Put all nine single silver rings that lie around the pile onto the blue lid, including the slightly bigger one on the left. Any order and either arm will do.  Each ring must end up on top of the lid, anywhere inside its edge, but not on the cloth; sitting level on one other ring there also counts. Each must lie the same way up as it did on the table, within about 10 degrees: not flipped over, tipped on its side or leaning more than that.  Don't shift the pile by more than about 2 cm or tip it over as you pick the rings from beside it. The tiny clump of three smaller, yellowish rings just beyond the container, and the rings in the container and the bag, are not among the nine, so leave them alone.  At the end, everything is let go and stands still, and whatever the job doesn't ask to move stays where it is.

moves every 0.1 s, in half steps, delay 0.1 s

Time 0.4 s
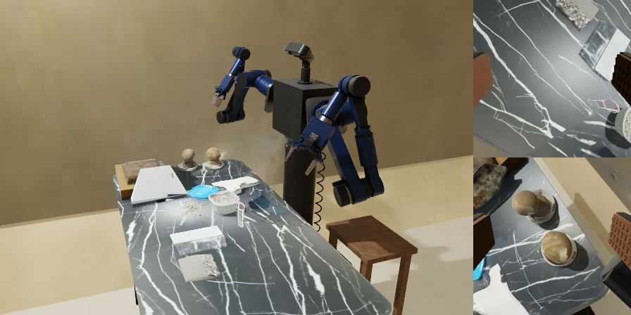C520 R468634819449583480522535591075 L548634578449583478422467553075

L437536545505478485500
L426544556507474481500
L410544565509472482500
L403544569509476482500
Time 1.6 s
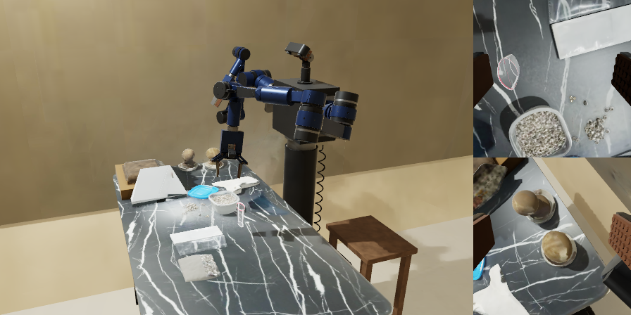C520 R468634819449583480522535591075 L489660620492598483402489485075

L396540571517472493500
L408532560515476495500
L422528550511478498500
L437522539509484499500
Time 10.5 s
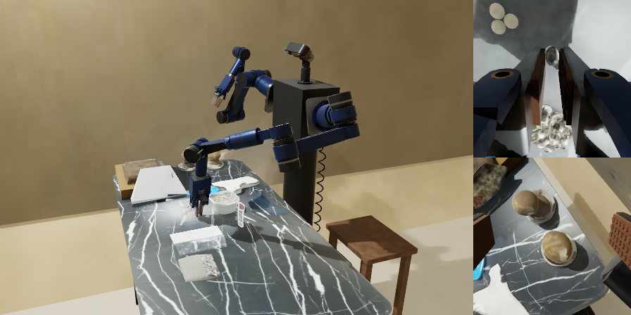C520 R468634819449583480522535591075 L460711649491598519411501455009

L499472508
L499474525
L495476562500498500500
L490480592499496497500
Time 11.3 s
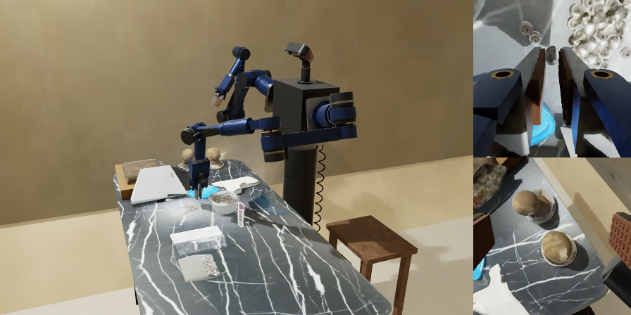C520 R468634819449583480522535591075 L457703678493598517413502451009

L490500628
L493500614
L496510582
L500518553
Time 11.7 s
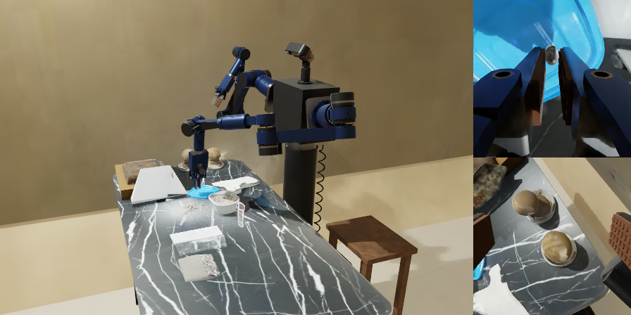C520 R468634819449583480522535591075 L455703703493598517413502451009

L500512523
L502504507
hold
hold
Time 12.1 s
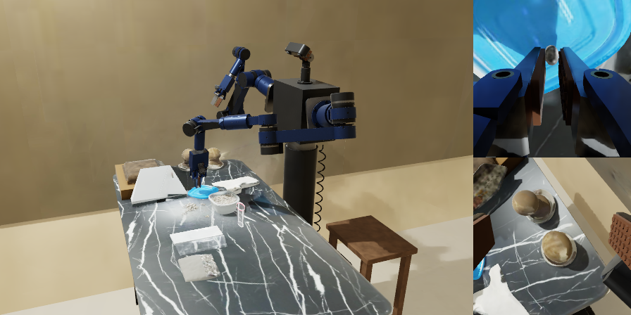C520 R468634819449583480522535591075 L454705708493598517413502451009

hold
L501506503501500503500
L500512506
L502516505
L499516504501500503500
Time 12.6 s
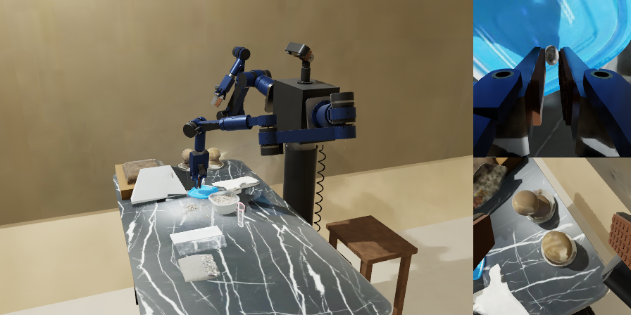C520 R468634819449583480522535591075 L454706708492598518413502451009

L499512504
L500508500
L500504500500500500513
L501502503500500500513
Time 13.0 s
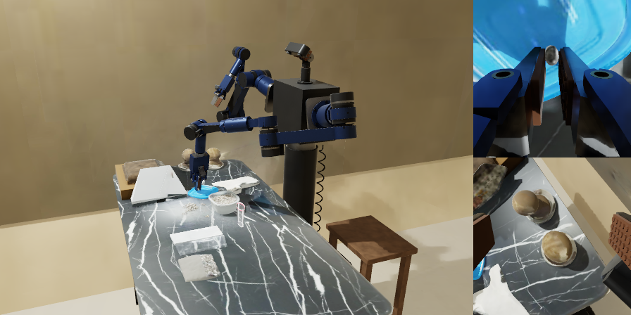C520 R468634819449583480522535591075 L454709709491598518413501451011

L499502502500500500509
hold
hold
hold
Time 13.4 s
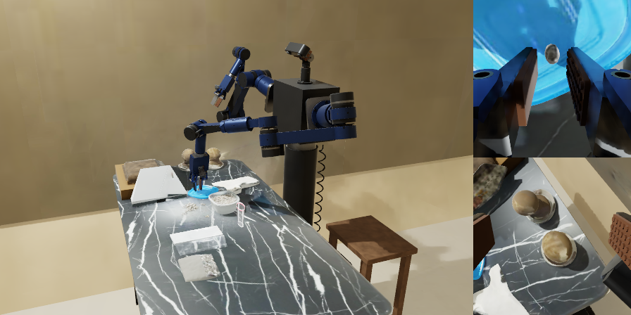C520 R468634819449583480522535591075 L454709709491598518413501451021

L504476495499500497500
L505452491498500495500
L499448480497502497500
L496454471498506499500
L486468433498516499500
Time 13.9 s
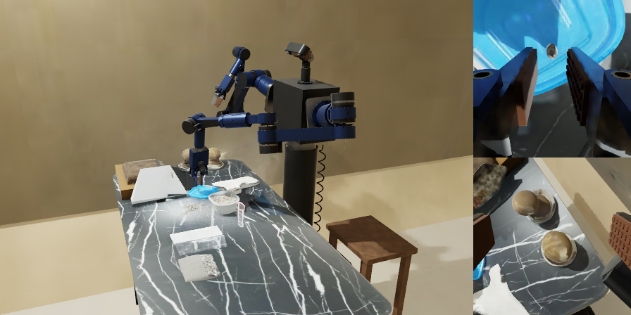C520 R468634819449583480522535591075 L455701706494598517412502452021

L477480400498526499500
L469496387498526499500
L465512385496526499500
L474530418498520499500
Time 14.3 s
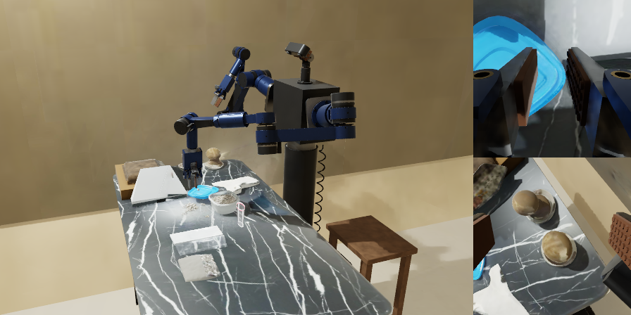C520 R468634819449583480522535591075 L450697685497599516404502471021

L484540451500512500500
L494542481501506503500
L499540502
L502522501
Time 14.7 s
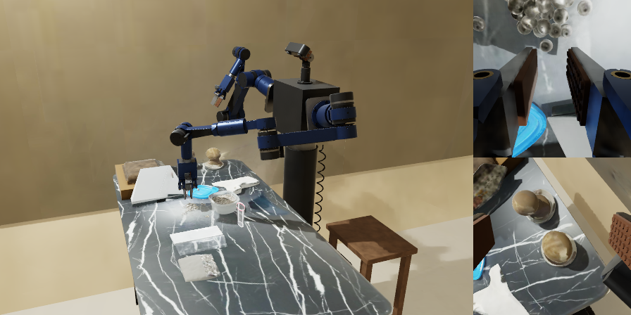C520 R468634819449583480522535591075 L446705676498599516402501479021

L502506501
hold
hold
L501506503
L501512504501500503500
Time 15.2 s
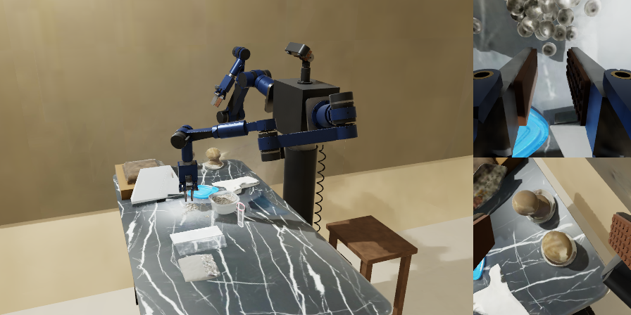C520 R468634819449583480522535591075 L447707677498599516402501479021

L501514503
L500514500
L499510502
L501508503499500502500
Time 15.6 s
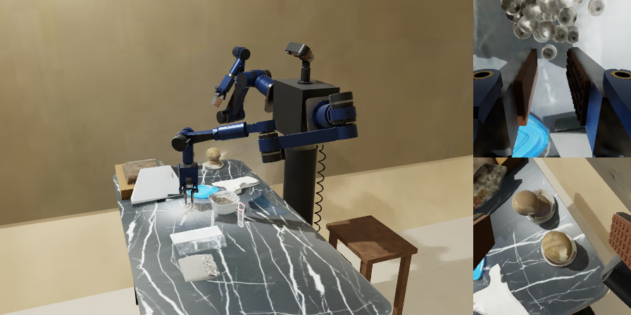C520 R468634819449583480522535591075 L447710677497599517402500479021

L500506500499500502488
L502502501500500500488
L500500500500500500493
hold
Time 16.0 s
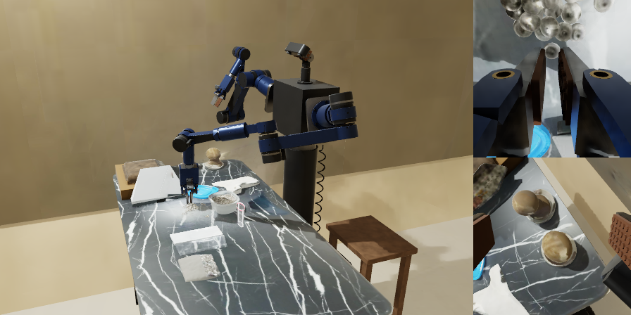C520 R468634819449583480522535591075 L447711678496599517402499479009

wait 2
L502484501501498498500
L504466499499498496500
L518464532497480497500
L532468569498464499500
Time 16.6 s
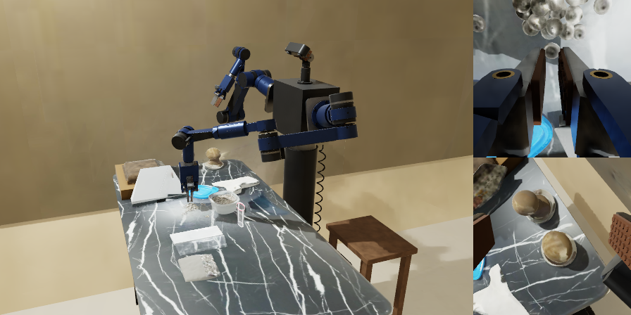C520 R468634819449583480522535591075 L448708678497599515403501475009

L549478601497458501500
L558486621497450501500
L554496620499462502500
L546504608499476502500
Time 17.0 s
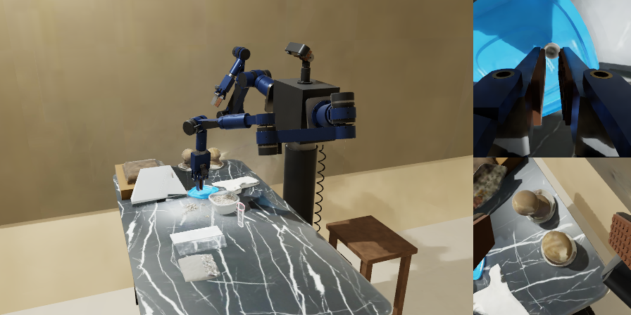C520 R468634819449583480522535591075 L459703700492599512418501442009

L529514566500488500500
L512520530502500501500
L501510509
hold
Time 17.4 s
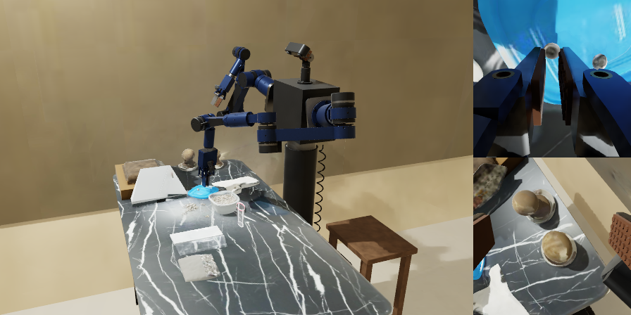C520 R468634819449583480522535591075 L463705712490599512423500436009

hold
hold
L499508502
L499516504501500503500
L501516504
